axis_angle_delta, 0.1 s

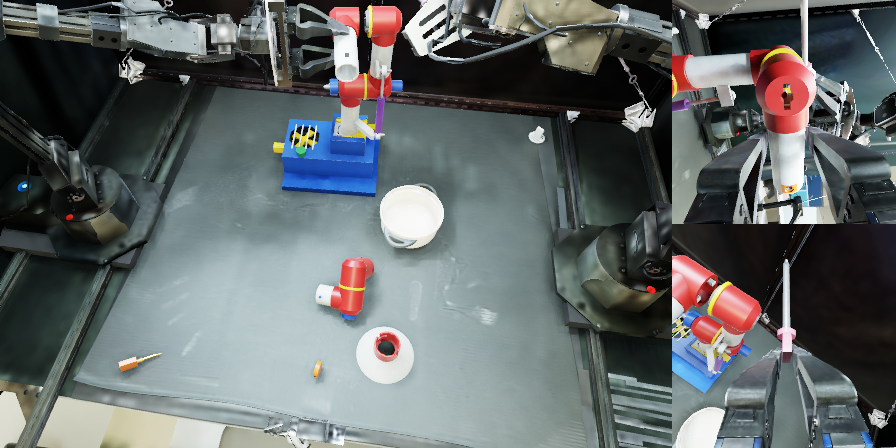R 204 -100 376, 80 29 -53, 53 -75 38, 7. L 172 30 333, 18 -98 -2, -3 -2 100, 33. Camera -426 -59 777, 53 9 -84, 15 -99 -2

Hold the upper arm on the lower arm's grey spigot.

right position: 0.0 0.0 0.1; rotation: 0.88 -0.47 -0.02 0.2; gripper: 0.0
left position: 0.0 0.0 0.0; rotation: -0.65 -0.57 0.49 0.1; gripper: 0.0
